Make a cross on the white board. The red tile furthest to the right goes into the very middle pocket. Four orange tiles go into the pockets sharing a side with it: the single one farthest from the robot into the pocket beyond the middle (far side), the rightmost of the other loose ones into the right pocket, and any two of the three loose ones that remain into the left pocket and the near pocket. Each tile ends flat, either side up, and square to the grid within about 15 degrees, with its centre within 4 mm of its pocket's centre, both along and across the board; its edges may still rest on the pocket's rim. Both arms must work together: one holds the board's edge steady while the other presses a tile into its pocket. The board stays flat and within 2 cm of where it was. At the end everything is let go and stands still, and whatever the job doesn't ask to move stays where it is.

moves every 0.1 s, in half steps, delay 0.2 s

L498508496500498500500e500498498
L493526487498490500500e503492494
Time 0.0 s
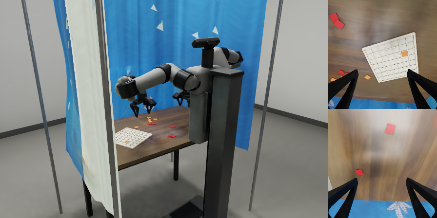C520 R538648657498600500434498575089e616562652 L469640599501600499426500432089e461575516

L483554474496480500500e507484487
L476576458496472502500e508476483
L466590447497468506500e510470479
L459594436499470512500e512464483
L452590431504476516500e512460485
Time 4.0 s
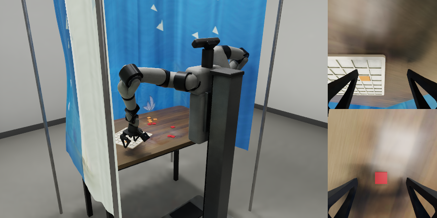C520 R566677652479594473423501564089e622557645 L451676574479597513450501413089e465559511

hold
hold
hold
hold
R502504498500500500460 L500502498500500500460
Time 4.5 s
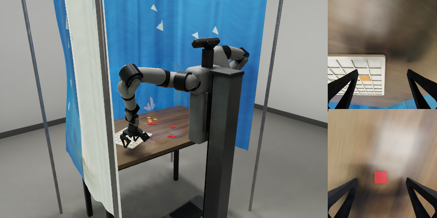C520 R566676652478594473423500564089e622556645 L451676574479597513450501413089e465559511

R502508498500500500460 L500504498500500500460
R502510496500500500466 L500504500500500500460
R500510496500498500487 L500506500500500500468
R501512492 L502506500500500500483
R501514494 L502508498498500500495
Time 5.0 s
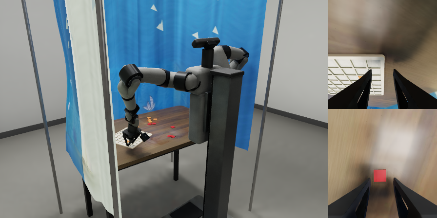C520 R566677652478594474424500565039e622557646 L450676574479597513450501413026e466560511

R501514494 L502508500e503516492
R501514494 L502508500e505516491
R501512494 L501502508
R500508496 L493496513
R500508496 L500504502
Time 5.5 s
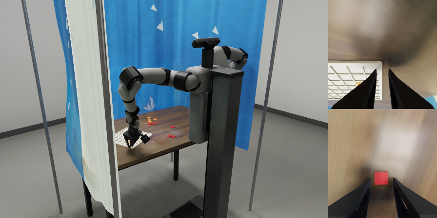C520 R566680652478594474424500565040e621558647 L451678573479597513451500413021e466562510

R500510496 L502506500
R500510496 L502508500
R498510498 L500510500
R500510498 L502508500
R500510498 L506506499
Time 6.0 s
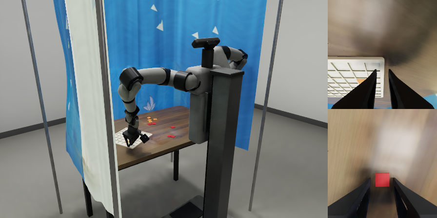C520 R566681651478594474424500565040e621559647 L450679574478597513451500413021e466562510

R500500500500500500500 L500500500
R500500500
hold
hold
R500502498500500500478 L502506500
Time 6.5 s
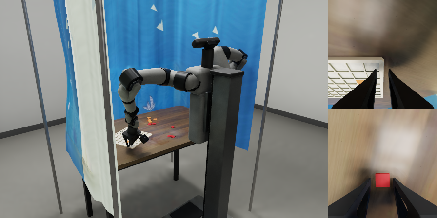C520 R566681651478594474424500565040e621559647 L449679574478597513450500413021e466563510

R500502498500500500478 L502510500
R500502500500500500489 L502510500
R500502498500498500495 L504510498
R500500500500500500495 L502506498500500500485
R500500498500500500495 L502504500500500500485
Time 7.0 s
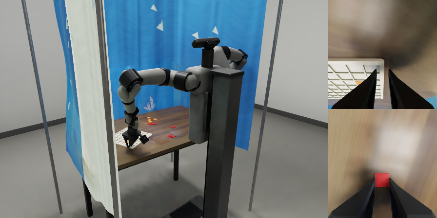C520 R566681651478594474424500565024e621559647 L449680574478597513451500413021e466564510

R500502498500500500505 L502502500500500500494
hold
hold
hold
hold
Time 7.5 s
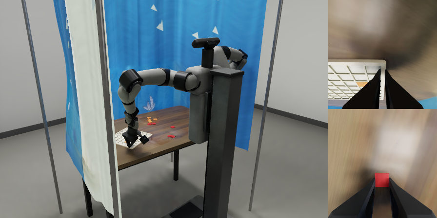C520 R566681651478594474424500565024e621559647 L449680574478597513450500413007e465565510

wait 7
R500486500
R500470500
R479466492
R461470492502498498500
R443480476
R431486471498496500500
R426490468498494500500
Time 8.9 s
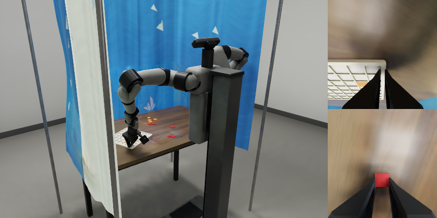C520 R560675650478594475424500565024e621557647 L449680574478597513450500413007e465565510

R452492481
R452492481
R443494478498498500500
R422490470498494502500
R449492475
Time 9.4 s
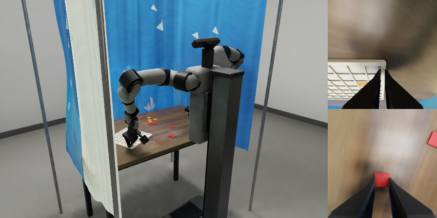C520 R547674645479594474423500563024e615560650 L449680574478597513450500413007e465565510

R455496475
R445498476498498498500
R426496468498494500500
R455498475
R459500476
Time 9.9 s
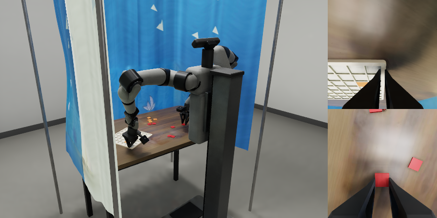C520 R531673640479594474421499561024e606565655 L449680574478597513450500413007e465565510

R447500475498498498500
R426496466498494500500
R457498474
R461502478
R447502477498498496500
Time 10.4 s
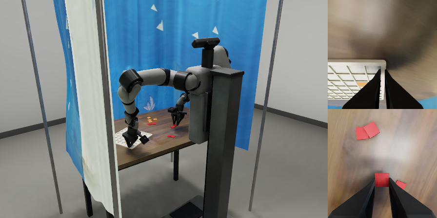C520 R519672634479594473419499559024e597570658 L449680574478597513450500413007e465565510

R426498468
R455496473
R461502476498496498500
R447502477
R428498465498496500500
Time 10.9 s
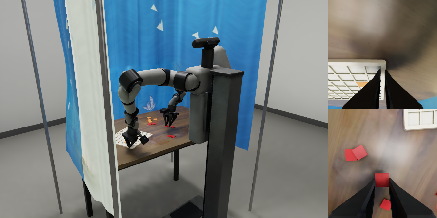C520 R507672630481594473418500558024e586576659 L449680574478597513450500413007e465565510

R455496471
R461502476
R449504477500498496500
R428500467
R453496471498494500500
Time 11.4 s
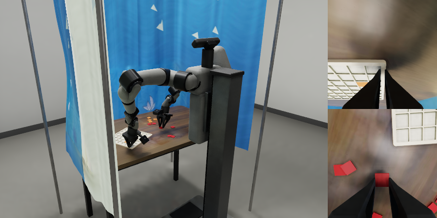C520 R495673626481594473418500557024e577580658 L449680574478597513450500413007e465565510

R457500476
R448502479500496498500
R428500469
R453494471
R457500476
